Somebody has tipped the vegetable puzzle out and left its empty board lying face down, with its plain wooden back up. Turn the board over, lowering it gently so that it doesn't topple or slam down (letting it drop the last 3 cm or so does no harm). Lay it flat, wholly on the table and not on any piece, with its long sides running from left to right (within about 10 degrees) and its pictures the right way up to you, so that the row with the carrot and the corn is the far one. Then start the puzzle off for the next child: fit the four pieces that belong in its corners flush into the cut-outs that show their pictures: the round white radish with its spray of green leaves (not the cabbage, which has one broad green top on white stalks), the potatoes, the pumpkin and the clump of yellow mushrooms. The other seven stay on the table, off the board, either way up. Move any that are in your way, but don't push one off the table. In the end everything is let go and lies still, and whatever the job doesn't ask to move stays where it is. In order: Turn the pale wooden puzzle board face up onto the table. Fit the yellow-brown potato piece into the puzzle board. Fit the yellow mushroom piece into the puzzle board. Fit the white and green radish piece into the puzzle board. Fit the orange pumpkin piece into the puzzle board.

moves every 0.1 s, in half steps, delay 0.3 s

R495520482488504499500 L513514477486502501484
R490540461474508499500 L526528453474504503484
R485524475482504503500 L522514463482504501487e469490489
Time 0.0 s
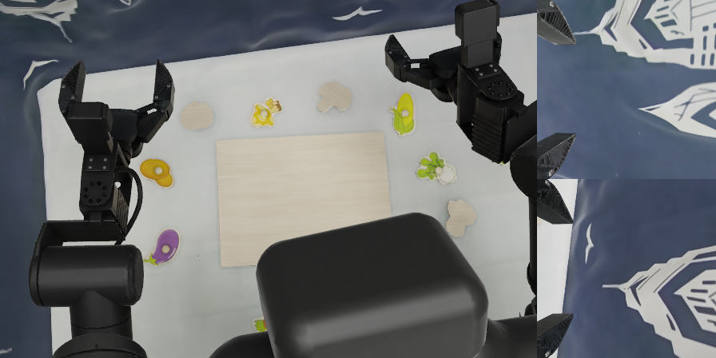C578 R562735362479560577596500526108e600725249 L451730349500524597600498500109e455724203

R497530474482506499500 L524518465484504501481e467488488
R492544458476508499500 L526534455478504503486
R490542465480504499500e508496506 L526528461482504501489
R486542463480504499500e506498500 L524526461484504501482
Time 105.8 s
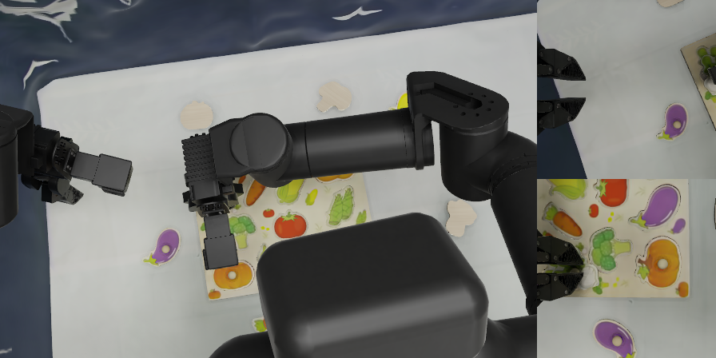C578 R481783300501600500401501484012e565697302 L427767305500600500477500403026e396643252

R502502498
R502504496
R504504494
R504504492
R506504494
R506504496
R506504496
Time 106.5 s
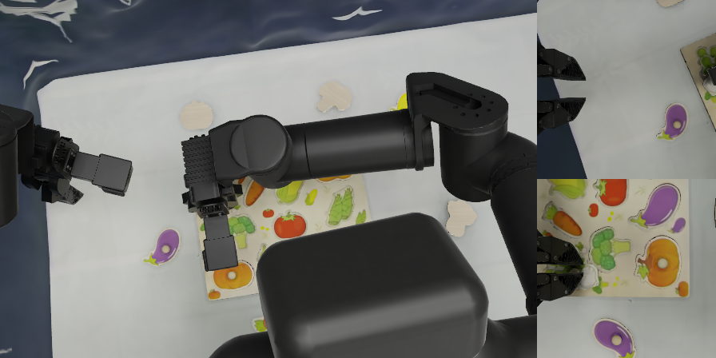C578 R480783300500600501401500484012e565697302 L427767305500600500477500403026e396643252

R506504498
R506504498
R506504498
R506502498
R504502498
R504502498
R504502500
R504502500
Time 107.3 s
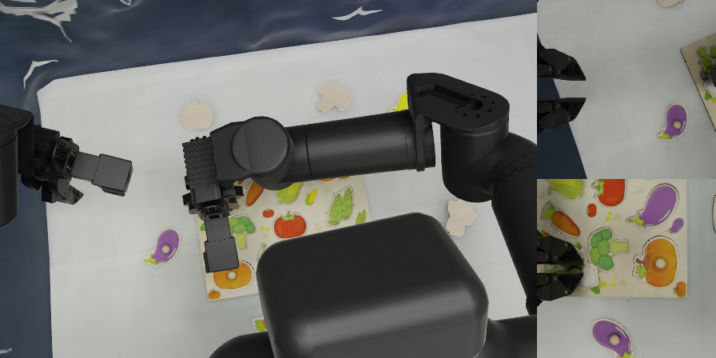C578 R480783299500600500401500483012e566698302 L427767305500600500477500403026e396643252

R504502500
R504502500
R504502500
R504502500
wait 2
R504502498
R504502496
R506502494
R506502494
R504502496
R502502498
R502502498
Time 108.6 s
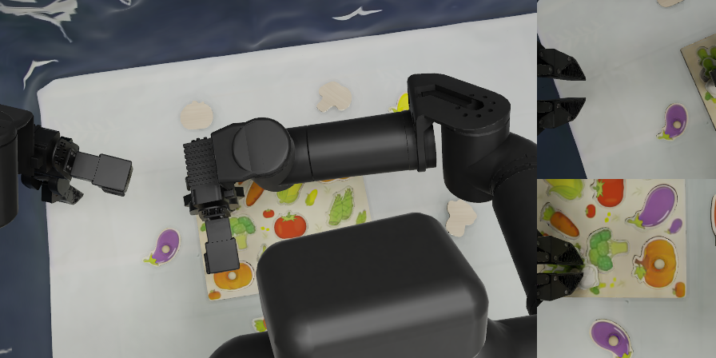C578 R481784299500600500401500484012e566698302 L427767305500600500477500403026e396643252

R502502498
R502502498
R502502498
R502502498
R502502498
R502502498
R502502498
R502502498
R502502498
R502502498
R502502496
R502502494
R502502492
R502502492
R502502494
R502502496
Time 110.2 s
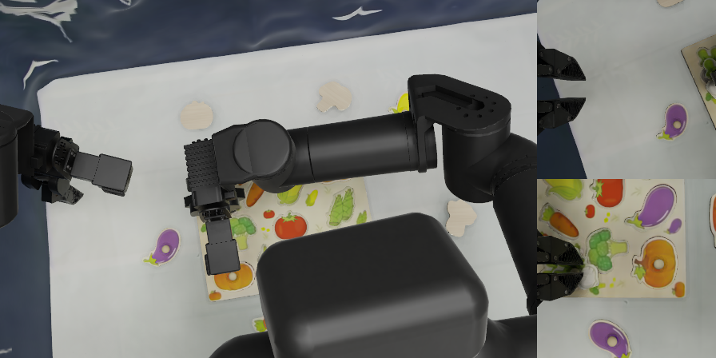C578 R481784298500600500401500484012e566698302 L427767305500600500477500403026e396643252

R502502496
R502502496
R502502496
R502502498
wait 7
R500482498
R500464500
R489462520502498502490
R484470535502496504490
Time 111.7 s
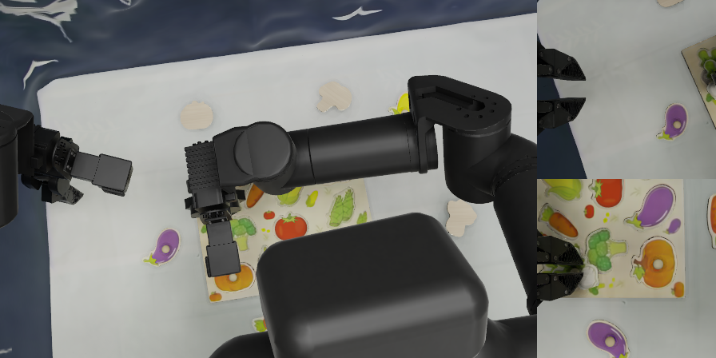C578 R482783297501600500401501484012e566698302 L427767305500600500477500403026e396643252

R484480535
R483482527
R485484515
R488494509
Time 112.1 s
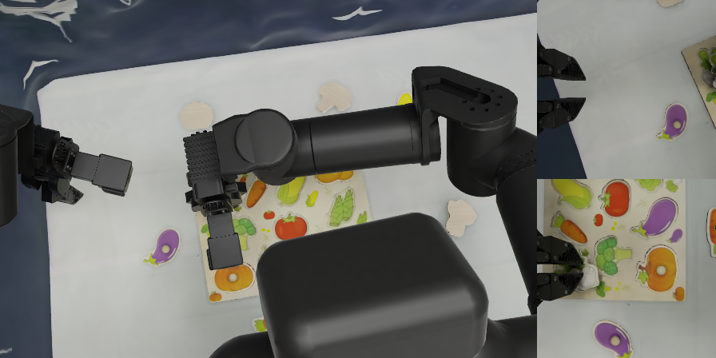C578 R482779300502600500402501482012e567696303 L427767305500600500477500403026e396643252

R488502505
R490506506500498502490
R490508506
R490508508
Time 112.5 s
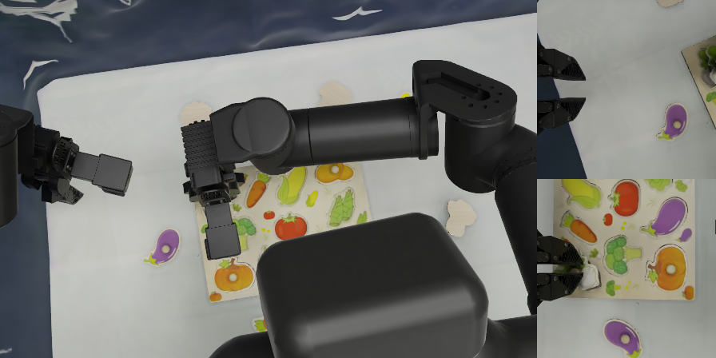C578 R481779303501600500402501482012e566695304 L427767305500600500477500403026e396643252

R490502504
R490496502
R490494502
R490494502
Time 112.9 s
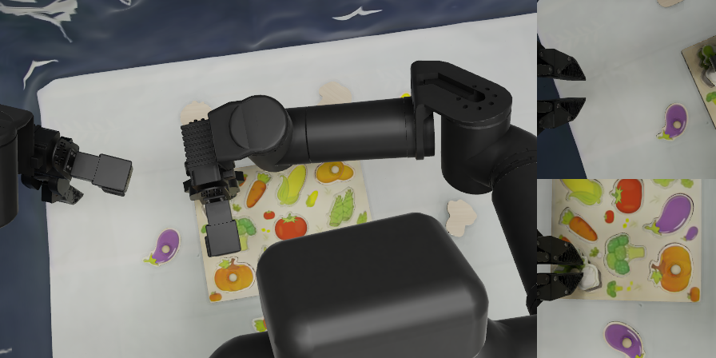C578 R481781304501600499402501481012e565695304 L427767305500600500477500403026e396643252

R494494502
R496496502
R498496502
hold
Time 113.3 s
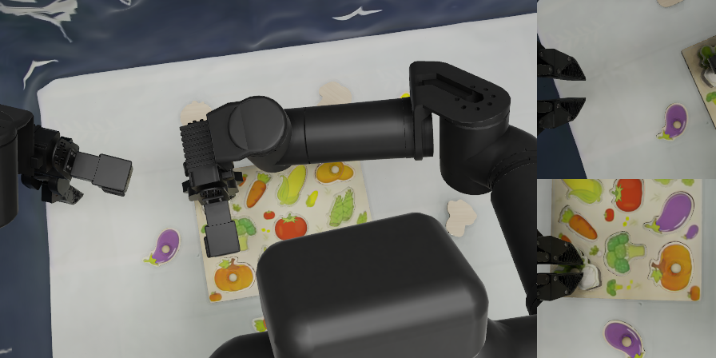C578 R480781304501600500402501481012e564695303 L427767305500600500477500403026e396643252

hold
hold
hold
R500504498
